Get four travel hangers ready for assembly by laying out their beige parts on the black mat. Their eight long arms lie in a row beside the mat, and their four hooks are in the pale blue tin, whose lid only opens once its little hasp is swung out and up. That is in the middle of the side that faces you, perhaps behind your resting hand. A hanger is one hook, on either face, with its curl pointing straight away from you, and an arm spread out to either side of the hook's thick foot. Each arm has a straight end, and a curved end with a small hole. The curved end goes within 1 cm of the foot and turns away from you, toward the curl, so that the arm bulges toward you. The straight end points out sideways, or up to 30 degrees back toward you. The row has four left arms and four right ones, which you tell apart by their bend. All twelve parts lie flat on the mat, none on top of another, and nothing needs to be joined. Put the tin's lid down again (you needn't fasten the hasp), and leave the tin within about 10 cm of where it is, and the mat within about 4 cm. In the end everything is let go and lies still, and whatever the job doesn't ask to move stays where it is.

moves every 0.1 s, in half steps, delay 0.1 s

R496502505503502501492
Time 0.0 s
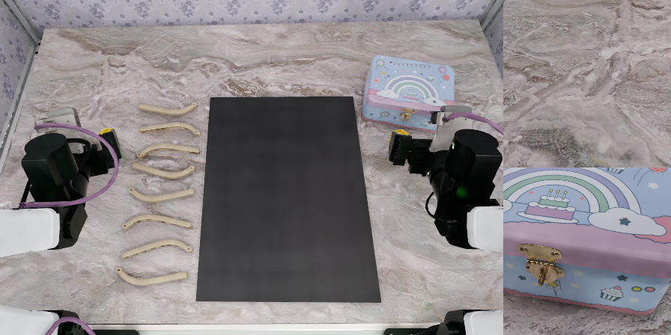C564 R582656346511545588599495490093 L410655347476542588597506524093

R492506507505506501492
R481512516513512502475
R478512522520518502479
R487500522523518503489
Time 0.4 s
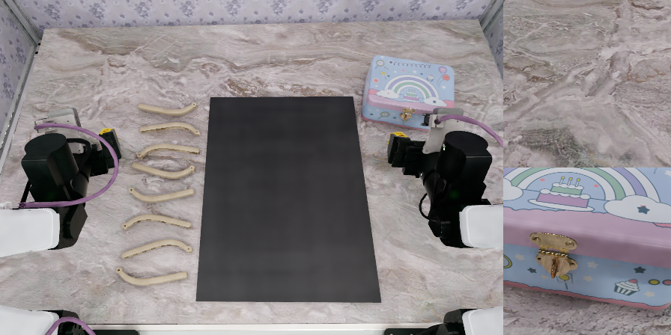C564 R579660346511546588599495490071 L410655347476542588597506524093

R498486524527522502477
R504474526529522501477
R498480524527520502488
R500480523524520502500
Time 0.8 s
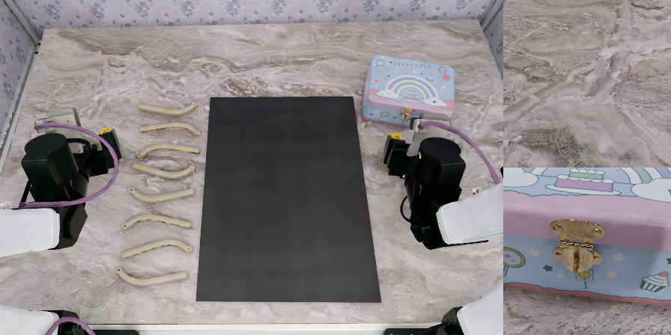C564 R576663348515541590599496485043 L410655347476542588597506524093

R501476525524518502500
R501474525524518502491
R499472529526518501491
R499472529524516502495
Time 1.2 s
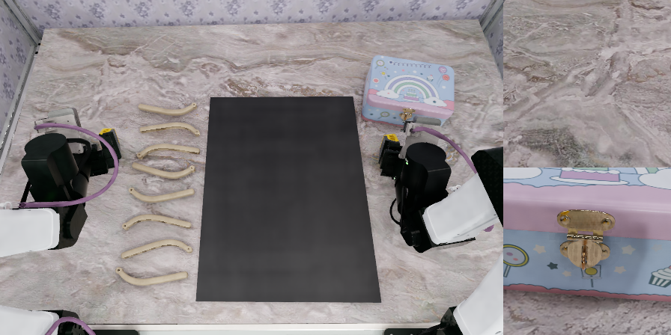C564 R575665349520537591598496480037 L410655347476542588597506524093

R501470525523514503500
R505468520518512503500
R506470517515510502500
R505474516514508503500
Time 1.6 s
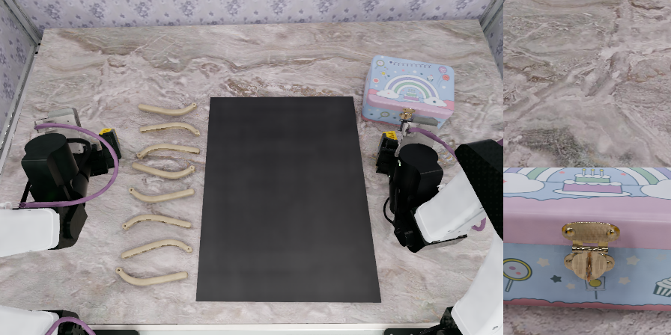C564 R574665350523533591597496477034 L410655347476542588597506524093

R503476517513506502500
R502476515511506503500
R501482513508504502500
R501490506505504501500
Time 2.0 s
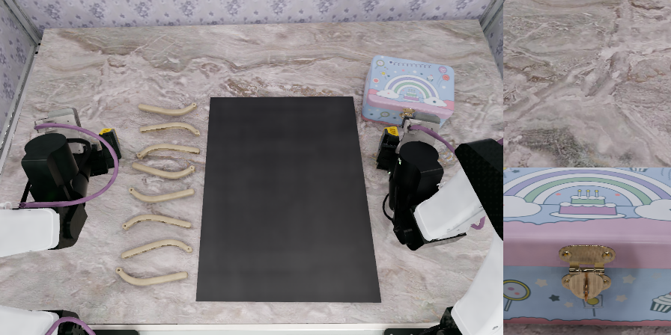C564 R574662352525530592597498475034 L410655347476542588597506524093

R501496502
hold
hold
hold
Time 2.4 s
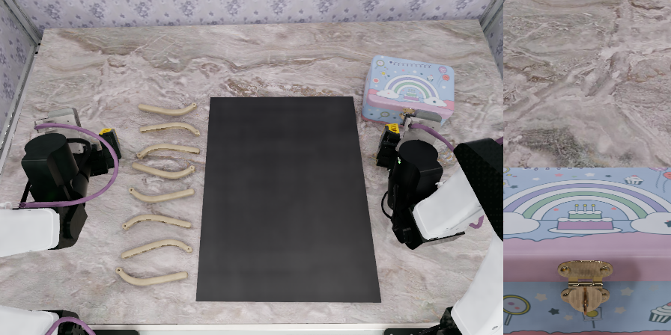C564 R575661352526528592596499473034 L410655347476542588597506524093

hold
R501506506
R501510513
R507514526
R509516534
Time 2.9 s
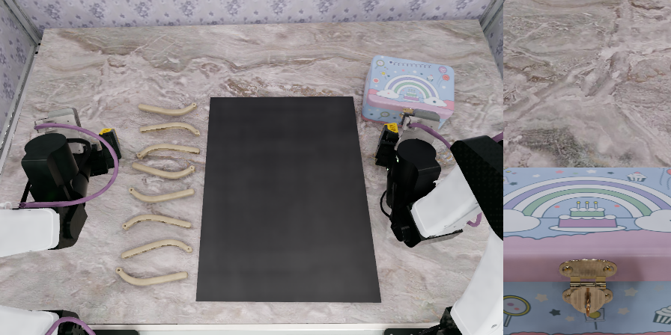C564 R574662354526528592596499473034 L410655347476542588597506524093

R510512536
R511506531
R508504521
R504504514497492499500
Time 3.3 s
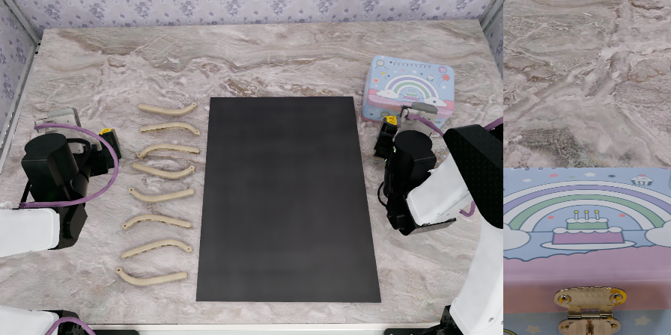C564 R576663359528527592596499471034 L410655347476542588597506524093

R501510509496492500495
R500512504495492499495
R498512504495492499494
R498510501495492499494
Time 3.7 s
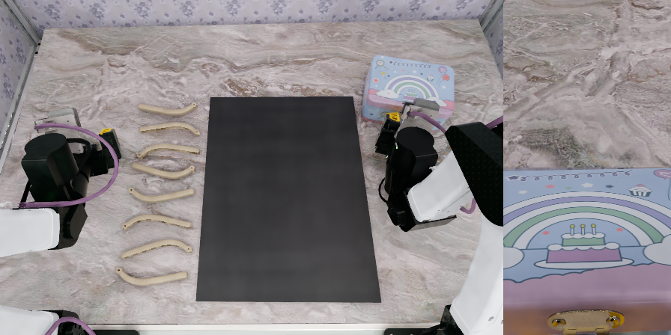C564 R576663360528526592596500471029 L410655347476542588597506524093

R498510501495492499494
R499508503495494499494
R500508500495494499494
R500508500495496499494
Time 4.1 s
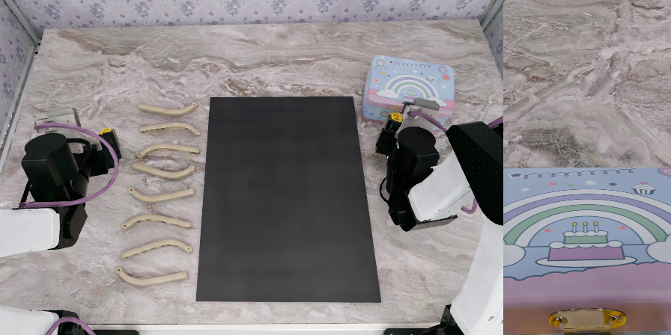C564 R576663361526526593596500473022 L410655347476542588597506524093

R497508499492496498495
R498508497488498500495
R497508495480498502507
R498508492473498505500
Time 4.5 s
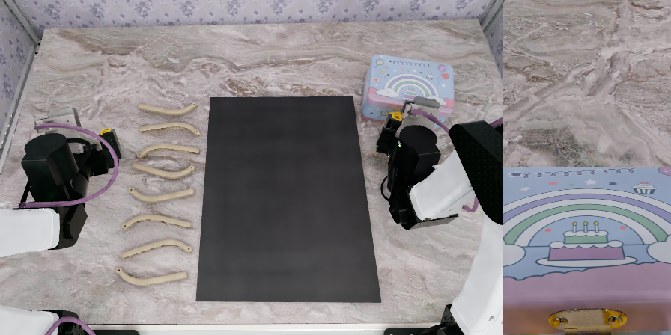C564 R577663361526527593596500474021 L410655347476542588597506524093

R497510490466500509500
R496510489462500511500
R494510487461500512500
R497510483461500512507
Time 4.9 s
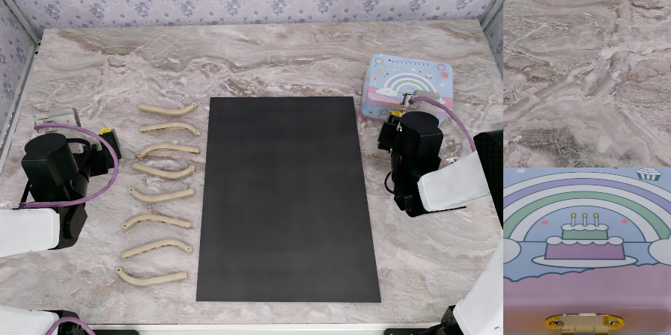C564 R576664361524541588597497475019 L410655347476542588597506524093

R497506483462502514500
R498506480460502515507
R498504480460504515500
R497504479458504516500
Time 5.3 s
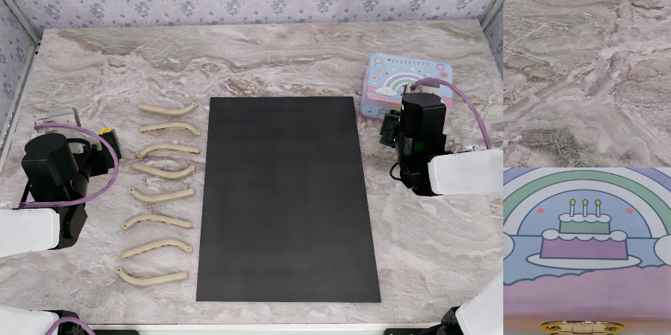C564 R576664361522557579597497476017 L410655347476542588597506524093

R497504476456504517500
R499502475454504516500
R499502471452504517500
R498502469452506517500
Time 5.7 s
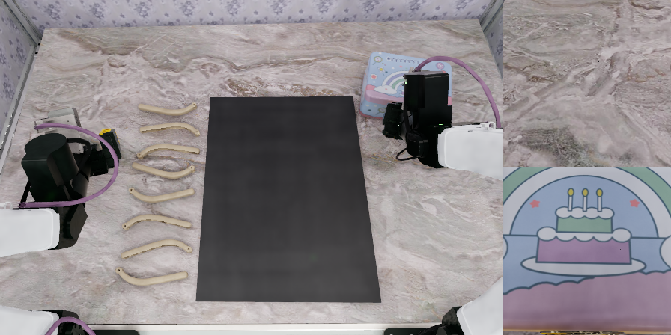C564 R576663361518573566597497477017 L410655347476542588597506524093

R497504472452506517500
R497508472449506517500
R498502473450506514500
R498488473454506513500
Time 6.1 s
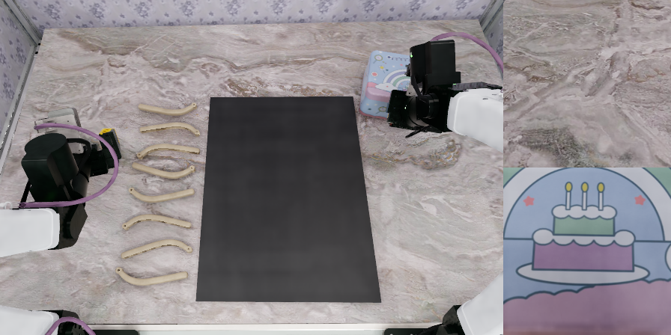C564 R576661361512586549597499477017 L410655347476542588597506524093

R500456481466506509500
R504430491476506507500
R509416507484506505500
R512414516488506503500
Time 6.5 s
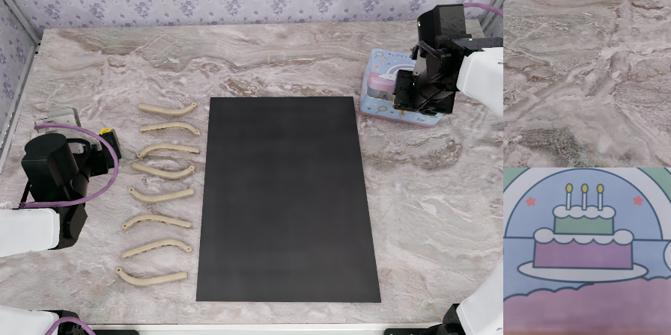C564 R576652362509592538597500477017 L410655347476542588597506524093

R513432522487506501500
R513448522485504502500
R512470512484504500500
R510482505487502501500
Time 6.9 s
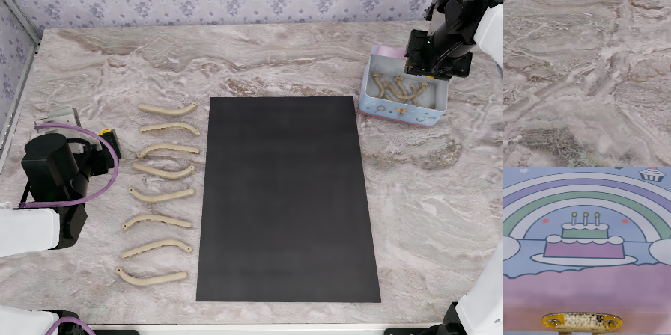C564 R578638370509592537597501475017 L410655347476542588597506524093

R507490496490502499500
R506492494495502499500
R506494494
R505496497
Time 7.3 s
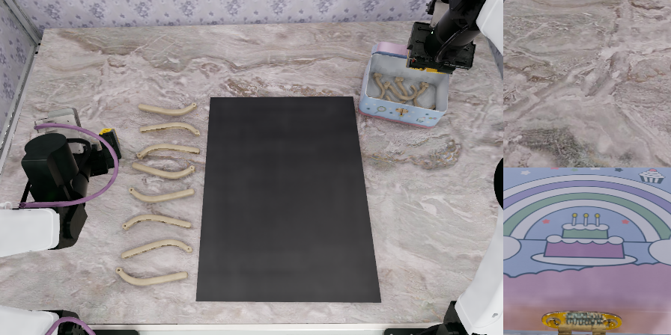C564 R578637371508594533597501476017 L410655347476542588597506524093

R505496497
R505496497
R503496498
R504496500
R505498501
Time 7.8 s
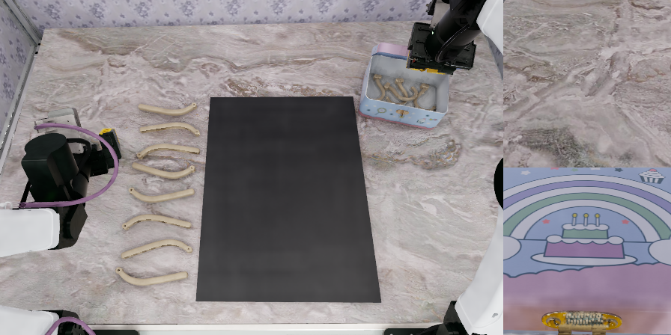C564 R578637370508594532597500476017 L410655347476542588597506524093

R504498502
R505498504
R505498504
R505498504
R502498503502502499521
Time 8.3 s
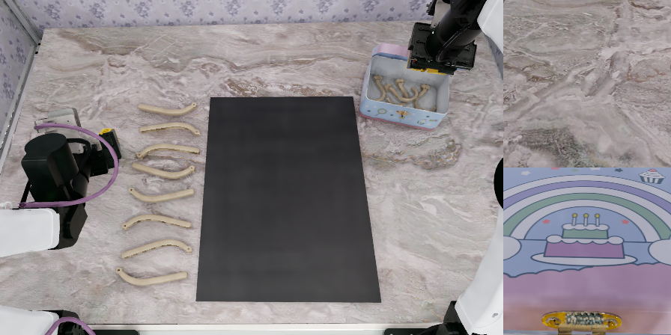C564 R578637370508595532597500475017 L410655347476542588597506524093

R501498502502502499521
R500500496503502498512 L504496495497506499500
R497504488505502497500 L507492491495512499500
R492506472511500496500 L517482482488526500493
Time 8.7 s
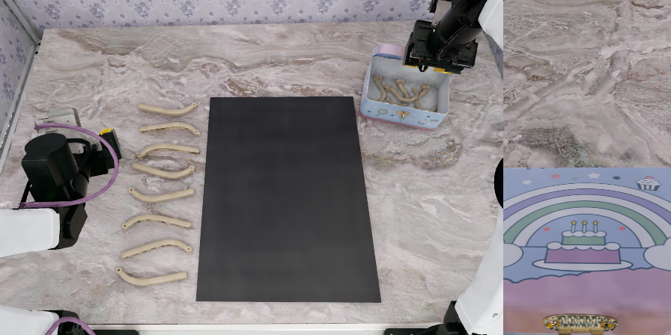C564 R578637371508594533597501474037 L410656347476542587597506523093

R488502456517500494500 L524470474484536500493
R482484450530500491500 L534468468480548502492
R476470456540500490500 L541474464474554504495
R469472460545500489500 L547476465473560505492
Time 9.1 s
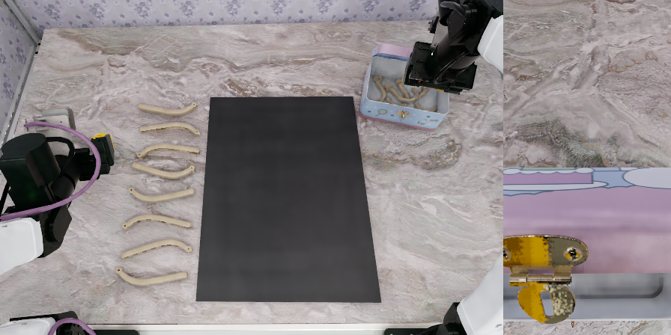C564 R578640361512592538596499473037 L412651342491549587600506506083

R469480465547502488500 L551472465471562506495
R466488483548502487500 L552468462472564508492
R461492500553502487500 L553468456472564508495
R454494521556502488500 L551470453473564509492
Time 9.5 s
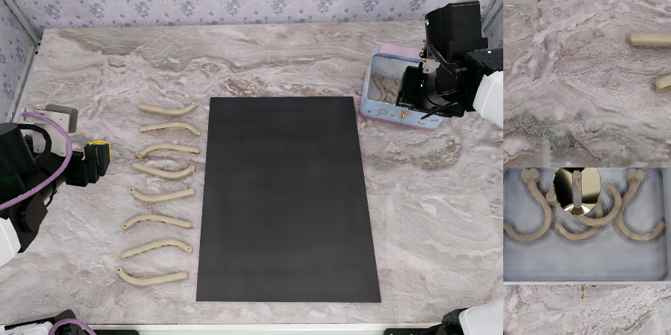C564 R574641355516584552596498473037 L417646339510558581598508483074

R451494532557502487500 L551470449473564509495
R453488538558504488500 L551468446476564510492
R455484538560504487500 L550464444477564512495
R459486536558504488500 L549466442477562512492
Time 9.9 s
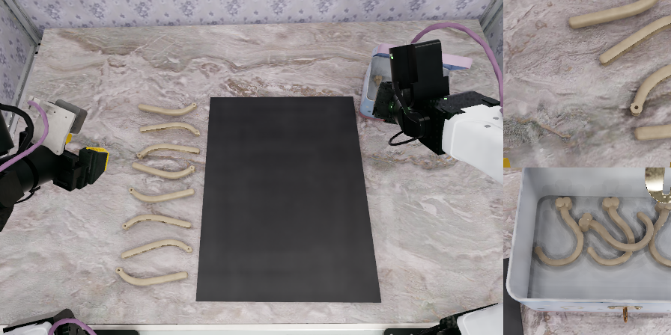C564 R566644358521569569596497474037 L422642334527568569589510456064

R460494534554504489500 L548468441478562513494
R465502535548504487500 L547472439475562513492
R470502535546502487500 L548476436475562513495
R485496544546502487500 L548476436476562514492
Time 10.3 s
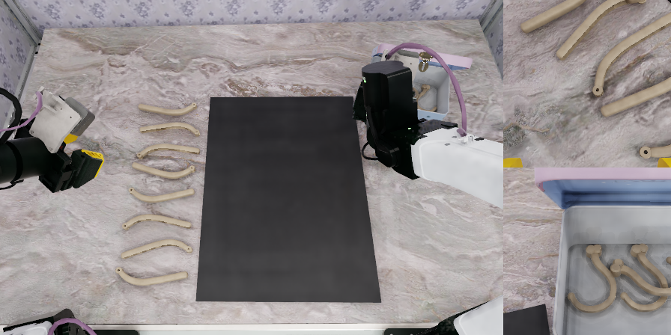C564 R559645364524551583596499472037 L427635329536575555574513433054

R497492553547502486500 L551474434476564514495
R506488564546500487500 L549472433477562516492
R511488568545500485500 L544472434478560518495
R509476550536500490500 L529482443482544513500
